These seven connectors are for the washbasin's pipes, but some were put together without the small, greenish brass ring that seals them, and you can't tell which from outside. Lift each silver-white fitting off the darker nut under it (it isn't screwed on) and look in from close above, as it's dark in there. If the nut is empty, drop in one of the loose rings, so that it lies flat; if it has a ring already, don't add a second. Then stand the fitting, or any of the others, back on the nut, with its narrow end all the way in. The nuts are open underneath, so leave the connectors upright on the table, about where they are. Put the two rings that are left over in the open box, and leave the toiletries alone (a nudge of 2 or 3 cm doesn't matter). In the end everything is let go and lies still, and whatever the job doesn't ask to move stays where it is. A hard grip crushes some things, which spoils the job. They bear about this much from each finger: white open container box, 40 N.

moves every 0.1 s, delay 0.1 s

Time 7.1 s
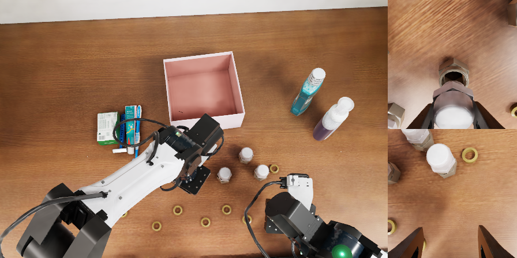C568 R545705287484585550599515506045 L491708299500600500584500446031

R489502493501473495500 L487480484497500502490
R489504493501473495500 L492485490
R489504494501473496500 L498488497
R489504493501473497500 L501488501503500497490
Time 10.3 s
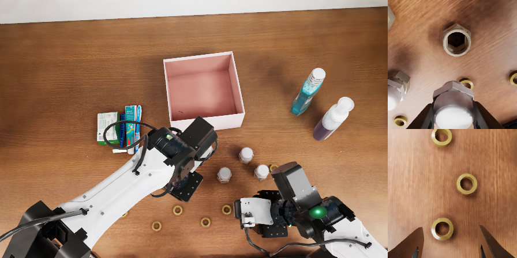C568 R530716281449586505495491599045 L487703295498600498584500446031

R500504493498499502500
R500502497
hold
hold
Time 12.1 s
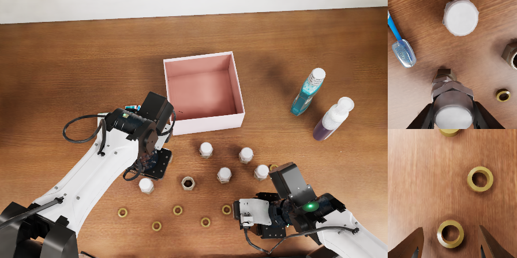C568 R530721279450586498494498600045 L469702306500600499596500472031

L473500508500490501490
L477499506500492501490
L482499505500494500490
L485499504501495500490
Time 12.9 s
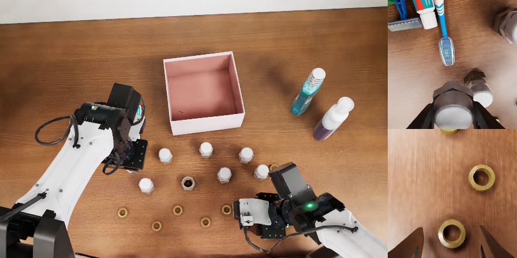C568 R530722279450587498495500600045 L458701309500600499599500486031

R500499502 L488500502500496500490
R500499502 L489500502500496500490
R500498502 L493500501
R499498501 L496500501
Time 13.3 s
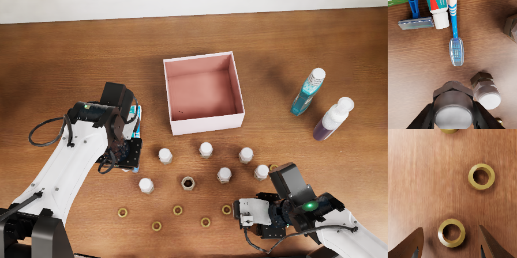C568 R530722279450587498495500600045 L456701310500600499599500489031

R499498501 L497500501
L497500501
L497500500
hold
hold
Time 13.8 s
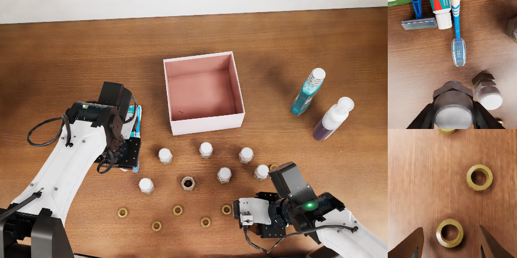C568 R530722280450587498495499600045 L455701310500600499600500490031

hold
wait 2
R500500500500500500467
R500500500500500500467
R500500500500499500483
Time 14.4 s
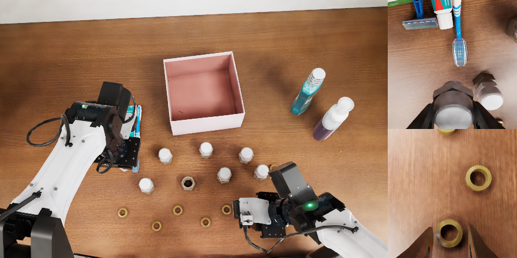C568 R530721280450587499495499600019 L455701310500600499600500490031

R500500500500499500493
R500500500500499500493
R500501499500500500493
R498492503501499501490
R497482506502500501490
R495469508504500502490
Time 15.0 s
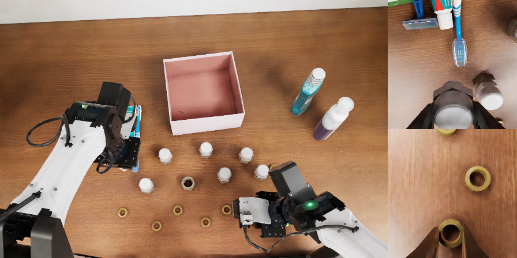C568 R530719280451587498495500600019 L455701310500600499600500490031

R495462509505500503490
R488461510503507503490
R480462511502513503490
R472473514499519502490
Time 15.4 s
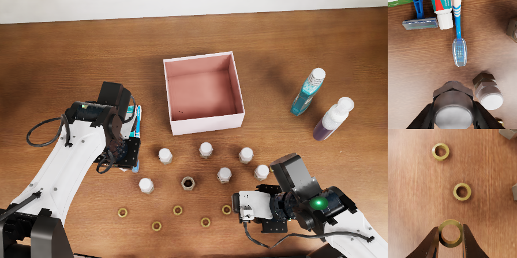C568 R526706283448585504497494600019 L455701310500600499600500490031

R468483518496524501490
R477494516495522500490
R477499518494523500490
R473500521496524500490
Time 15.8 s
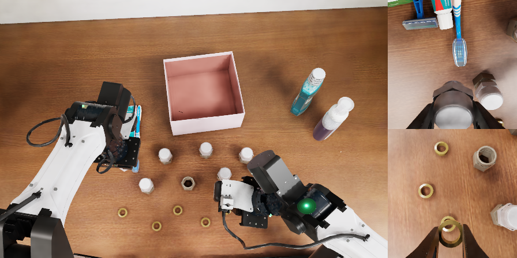C568 R516702287448584511513496599019 L455701310500600499600500490031

R476499519497521501490
R476500520497522500490
R473500523497523501490
R476499520498520501490
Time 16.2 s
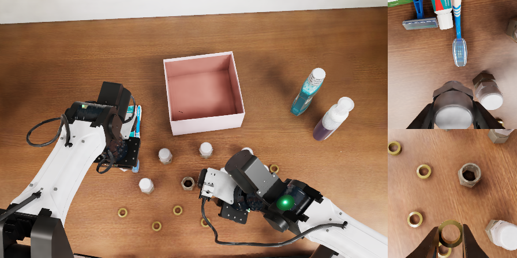C568 R506702292449584518529498596019 L455701310500600499600500490031

R476500521498521501490
R471501523499523501490
R475501520499519501490
R479507519499520501490
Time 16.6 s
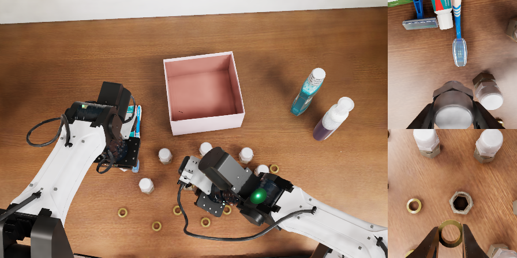C568 R496702297452585524544500590019 L455701310500600499600500490031

R481510519500520501490
R481512517500518501490
R491514511500514500490
R499513507500510500490
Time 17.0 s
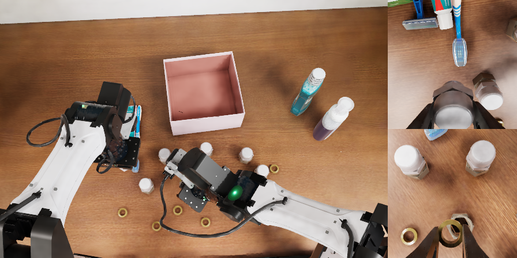C568 R491706301456585529557501582019 L455701310500600499600500490031

R503513504500507499490
R505515501500505498490
R507517499499504497490
R508519497499504497490
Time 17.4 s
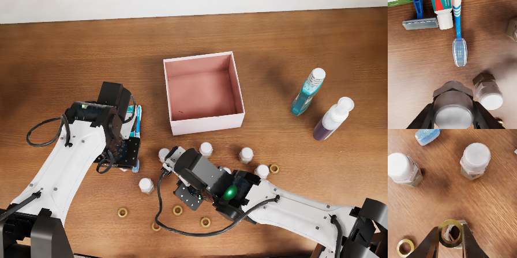C568 R490707302456584531560501580019 L455701310500600499600500490031

R509520496499503497490
R510521496499503496490
R510519496499503496490
R508515497499503497490
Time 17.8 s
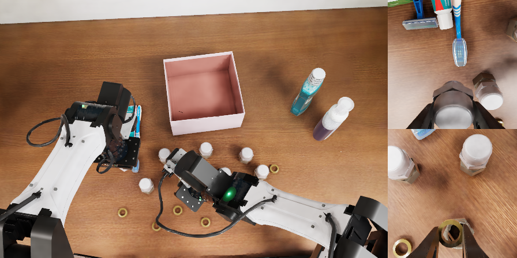C568 R491710302457585531561501580019 L455701310500600499600500490031

R508513498499503498490
R507511498499502498490
R507512498499502498490
R507512498499502498490
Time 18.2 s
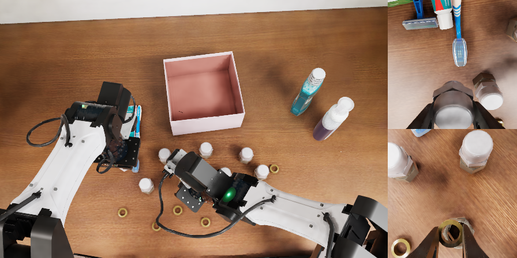C568 R491710302457585531561501579019 L455701310500600499600500490031

R507512498499502498490
R507509498499502497490
R504505500
R502501501
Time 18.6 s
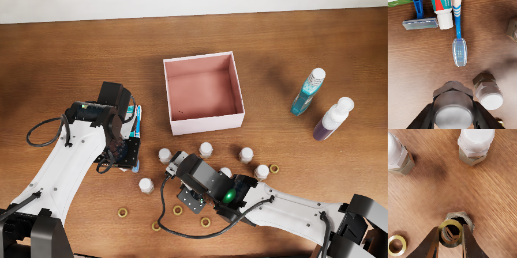C568 R492713301459586531562501579019 L455701310500600499600500490031

hold
hold
hold
hold
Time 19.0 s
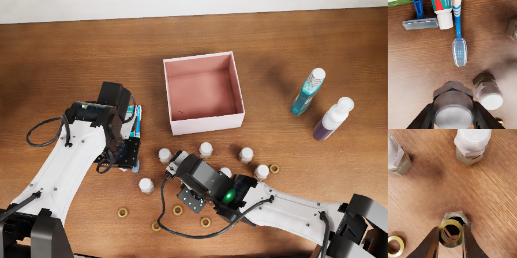C568 R493713301460586532562500578019 L455701310500600499600500490031

R501503501
R503505502499501499490
R504506503
R502505503
R501504503
R500504503
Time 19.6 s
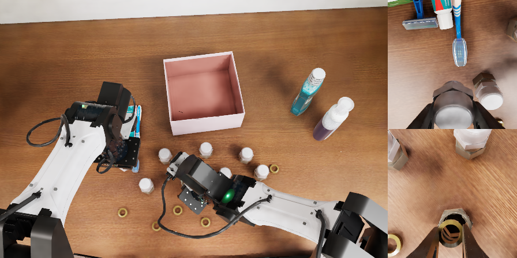C568 R493715301461587531562500578019 L455701310500600499600500490031

R500503504500501500490
R500502503
R500501503
R500501503
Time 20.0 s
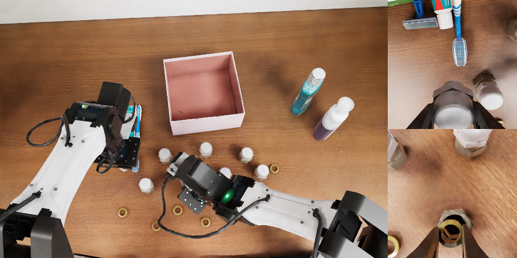C568 R493716301462587531563500578019 L455701310500600499600500490031

R500501503
R500500503
R499500502
hold
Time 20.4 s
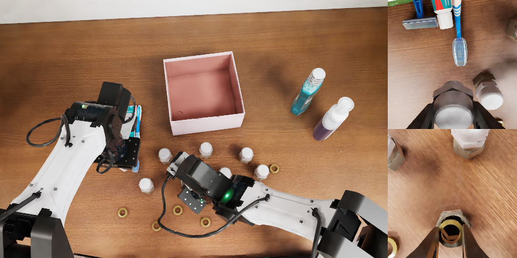C568 R493716302462587531563500578019 L455701310500600499600500490031

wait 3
R500498503
R500496504500501501490
R500498503
R499499502
hold
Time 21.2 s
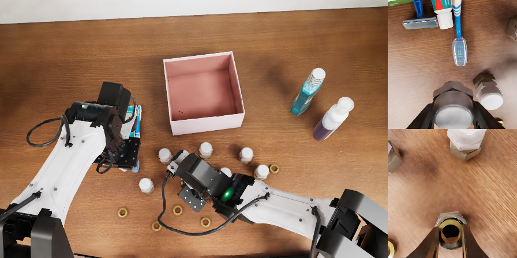C568 R493716302462587532564500577019 L455701310500600499600500490031

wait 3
R499500501500500500526
R499500501500500500526
R501500500500500500518
hold
